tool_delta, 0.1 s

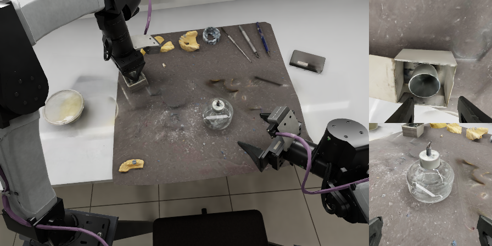R 134 495 200, -71 36 61, 65 0 76, 89. L -188 494 389, -3 100 -5, 58 -3 -81, 40. Camera 556, -6 91 41, 100 7 0

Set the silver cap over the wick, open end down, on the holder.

R500500500500500500501 L508490493505507508499
